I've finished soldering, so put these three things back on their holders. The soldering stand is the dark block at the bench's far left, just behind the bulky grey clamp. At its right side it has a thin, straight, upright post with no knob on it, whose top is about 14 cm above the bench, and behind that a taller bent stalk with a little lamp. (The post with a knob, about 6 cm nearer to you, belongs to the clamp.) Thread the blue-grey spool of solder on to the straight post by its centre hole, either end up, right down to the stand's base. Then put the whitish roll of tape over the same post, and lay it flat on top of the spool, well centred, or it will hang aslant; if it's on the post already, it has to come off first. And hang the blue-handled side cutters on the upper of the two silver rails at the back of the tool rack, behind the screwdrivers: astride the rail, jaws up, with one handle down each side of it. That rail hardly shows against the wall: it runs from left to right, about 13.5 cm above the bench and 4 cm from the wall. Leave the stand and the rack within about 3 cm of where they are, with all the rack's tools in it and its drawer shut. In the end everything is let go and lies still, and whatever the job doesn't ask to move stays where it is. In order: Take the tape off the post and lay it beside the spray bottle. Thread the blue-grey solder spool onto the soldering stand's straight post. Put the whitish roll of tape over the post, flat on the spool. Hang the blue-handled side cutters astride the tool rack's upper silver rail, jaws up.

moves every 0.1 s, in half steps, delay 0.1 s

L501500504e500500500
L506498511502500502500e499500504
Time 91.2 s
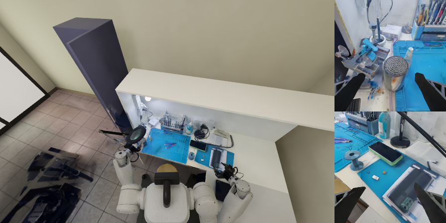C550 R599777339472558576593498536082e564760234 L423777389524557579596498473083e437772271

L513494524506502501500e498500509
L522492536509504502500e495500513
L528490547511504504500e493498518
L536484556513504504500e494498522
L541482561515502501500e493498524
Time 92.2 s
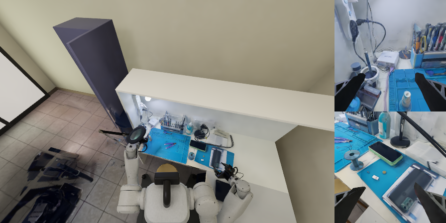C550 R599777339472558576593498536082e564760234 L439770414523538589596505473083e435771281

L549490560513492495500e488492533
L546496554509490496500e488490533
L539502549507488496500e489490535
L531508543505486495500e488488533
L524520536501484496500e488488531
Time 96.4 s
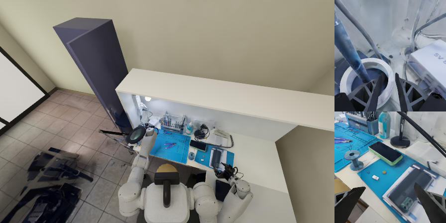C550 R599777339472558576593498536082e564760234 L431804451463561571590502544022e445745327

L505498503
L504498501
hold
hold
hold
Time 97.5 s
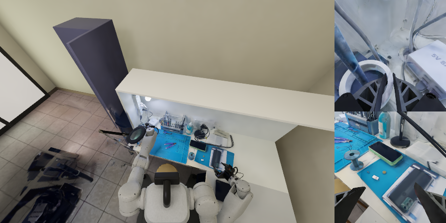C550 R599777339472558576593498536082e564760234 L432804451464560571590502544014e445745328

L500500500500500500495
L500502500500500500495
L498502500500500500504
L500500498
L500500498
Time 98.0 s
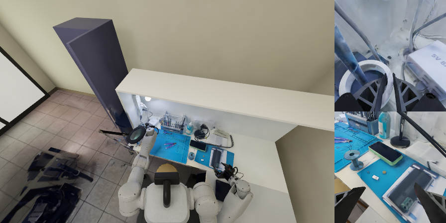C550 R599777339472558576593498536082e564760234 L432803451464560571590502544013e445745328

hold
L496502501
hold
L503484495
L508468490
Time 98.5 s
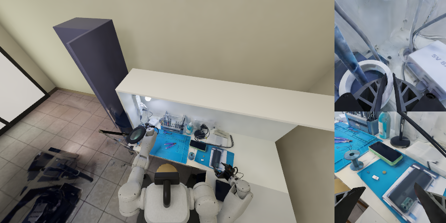C550 R599777339472558576593498536082e564760234 L432803451464561571590503544013e445746327

L511450492
L510444490
L507438493
L503434495
L500428500
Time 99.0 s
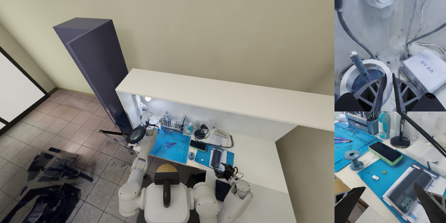C550 R599777339472558576593498536082e564760234 L435791448464561571590503543013e443749324

L501426504
L499430504
L499434506
L499452504
L501464504
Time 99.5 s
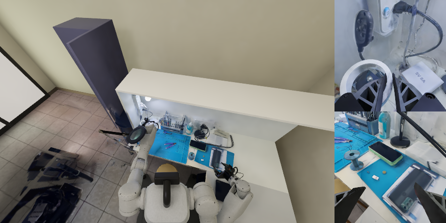C550 R599777339472558576593498536082e564760234 L435776448464561571590503544013e442749324

L503480504
L503488504
L520494490
L536494474
L565498450
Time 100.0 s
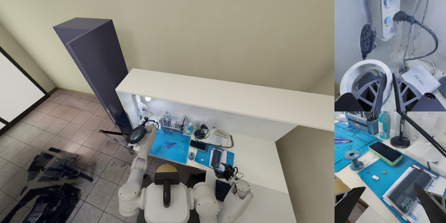C550 R599777339472558576593498536082e564760234 L437772445463560571590503544013e443751322

L582500430500504498500
L588500413499510496500e514554438
L580498400500514498500e502554430
L562498392500520500500
L551506388500524498500
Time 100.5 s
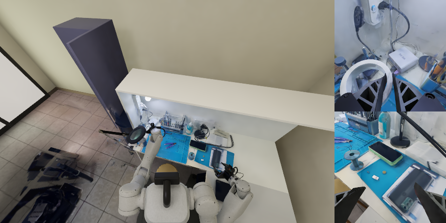C550 R599777339472558576593498536082e564760234 L455770426469561573593503537013e446761310

L537542399500522498500
L531576410498518498500
L520602429496514501500e428514429
L516608448498510500500e430504447
L507598464498508502500
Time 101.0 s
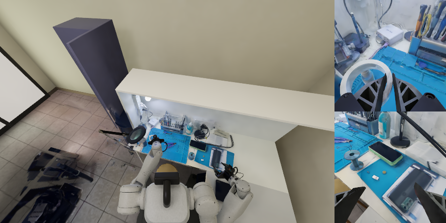C550 R599777339472558576593498536082e564760234 L464785405483561577598500521013e437769290

L506588470498506502500
L504568481
L503558485498504500500
L502546491
L499544494
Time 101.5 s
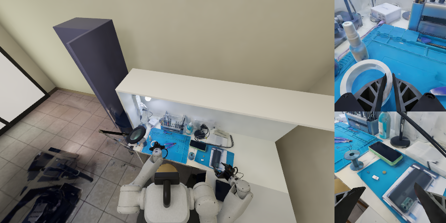C550 R599777339472558576593498536082e564760234 L465804399486562577599501517013e430769283

L501536496
L502528498
L502514500
L500504502
hold
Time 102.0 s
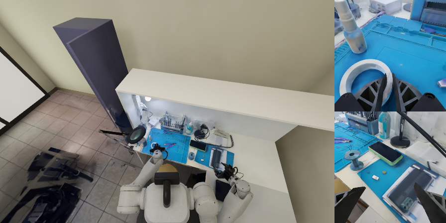C550 R599777339472558576593498536082e564760234 L465810398486562577599501517013e429769282

hold
L502502500500500500540
L502502500500500500540
L502498502500500500536
L502498502500500500517
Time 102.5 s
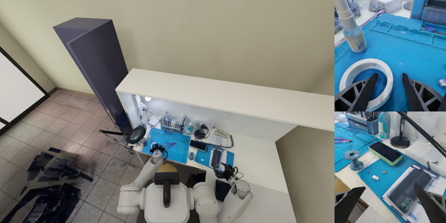C550 R599777339472558576593498536082e564760234 L465811398486562577599501517048e429769282

L502498502500500500506
hold
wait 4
L499482496
L500462492
L503446483
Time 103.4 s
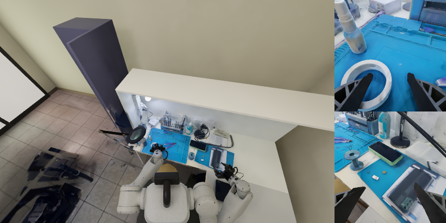C550 R599777339472558576593498536082e564760234 L466808398486562577599502517059e429769282

L503442475
L521448471504506499500
L539456472505510497500
L566472462506518499500
L587480458508526498500
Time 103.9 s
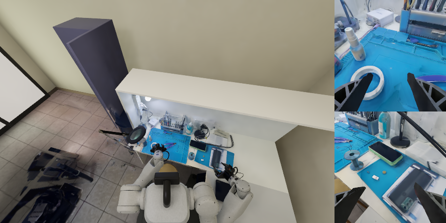C550 R599777339472558576593498536082e564760234 L472795391491560579599500511059e429770279

L607492452510530498500
L609496452510530498500
L614502448507532496500
L612500451510532498500
L612500451512532498500
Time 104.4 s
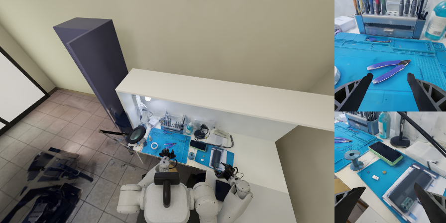C550 R599777339472558576593498536082e564760234 L503793378516552584598498482059e429770277

L612500451512532498500
L613500453510532498500
L615498452509532496500
L605496456509528496500
L596498460510526498500
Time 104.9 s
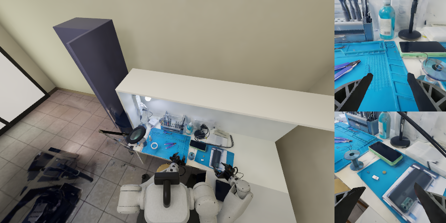C550 R599777339472558576593498536082e564760234 L529793367539545581591499457059e432770280

L580498470508522498500
L564498475506518499500
L544496483506512499500
L530496488504508497500
L515498495
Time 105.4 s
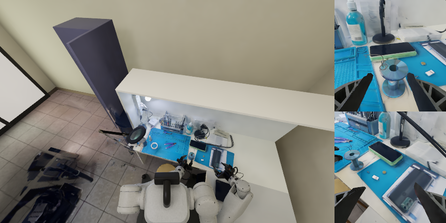C550 R599777339472558576593498536082e564760234 L546793360552540576582500443059e436771284

L506498499
hold
hold
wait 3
L508510509500500500513
L514520518500500500513
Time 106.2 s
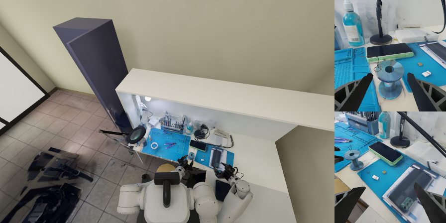C550 R599777339472558576593498536082e564760234 L547794360553539575582500443065e438771285

L517524525500500502507
L520522529
L515514525
L510508520
L505504513
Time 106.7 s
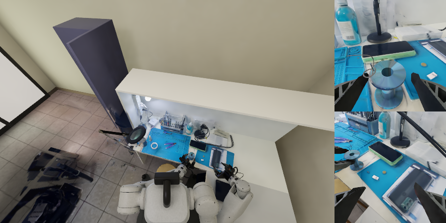C550 R599777339472558576593498536082e564760234 L551798365553539575582501442071e442770288

L501500506
hold
hold
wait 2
L498500502500500498460
L498500500500500498460
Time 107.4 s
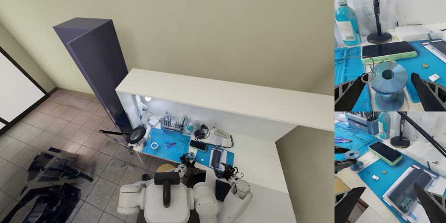C550 R599777339472558576593498536082e564760234 L552799366553539575582501442065e443770289

L498502500500500500460
L498502500500500500460
L498502500500500500460
L498502500500500500460
hold
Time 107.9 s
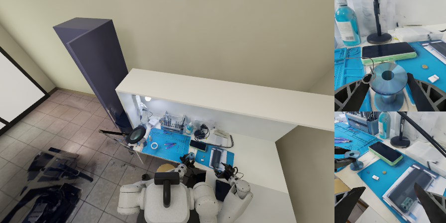C550 R599777339472558576593498536082e564760234 L552798366553539575582500442056e442770289

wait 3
L496480501
L493458504
L471440520502492500490
L448436537502486500490
L423452552500480498490
L406470560502478498490
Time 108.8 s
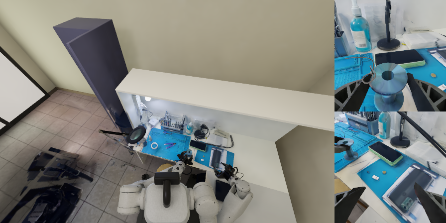C550 R599777339472558576593498536082e564760234 L544788371548540579585501448056e439770289

L395482564500476500490
L393482566500474500490
L393476566502474498490
L393478565502474500490
L393480566500474500490
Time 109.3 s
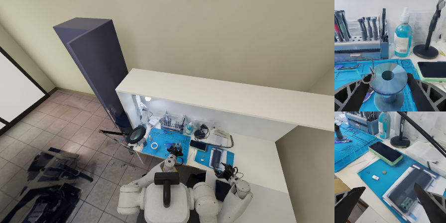C550 R599777339472558576593498536082e564760234 L517783388529539587595500468056e432769288

L395480566500476500490
L393474568502476500490
L391474569502474500490
L391476569502474500490
L391478569502474500490
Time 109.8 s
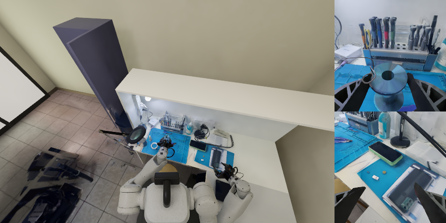C550 R599777339472558576593498536082e564760234 L489779405509540591599500490056e427767290

L391476569502474500490
L393476568500474500490
L400476563500476500490
L410474559502478500490
L430480547502482500490
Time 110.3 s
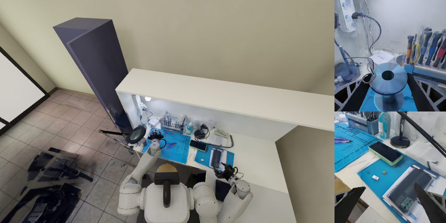C550 R599777339472558576593498536082e564760234 L462775421489540591599501512056e426765296

L443482540502486500490
L463486528502490498490
L476486521502494498490
L494492509
L501494504
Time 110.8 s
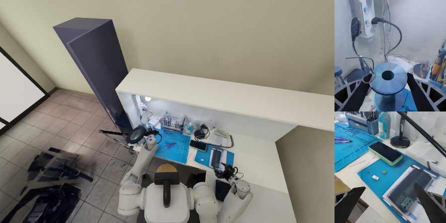C550 R599777339472558576593498536082e564760234 L449772429480540590598500522056e426762301

L504496501
L504496501
L504496501
L504496501
L504496501
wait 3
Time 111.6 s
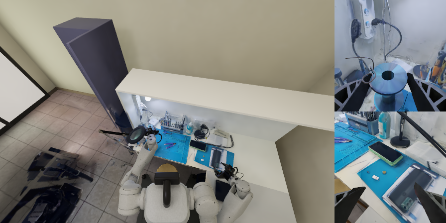C550 R599777339472558576593498536082e564760234 L450772429480539590598500522056e428762303

hold
L489488508500492500490
L478476515500484500490
L459456531500472500490
L443444542500462500490
L439446549502460500490
L440458549502462500490
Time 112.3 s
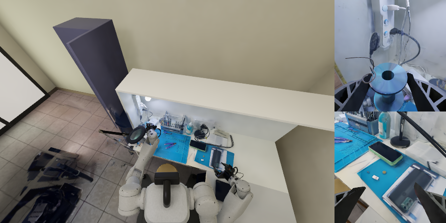C550 R599777339472558576593498536082e564760234 L438763437457540581589500547056e436758312

L447478541502468500490
L456486535502472500490
L468494523500480502490
L479494517500488502490
L489498506500494500490
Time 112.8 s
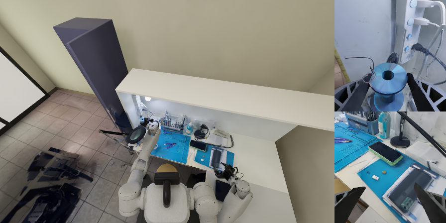C550 R599777339472558576593498536082e564760234 L429760444442539571577500564056e443750323

L494498501
L498512498
L498528498
L498544498
L500550498
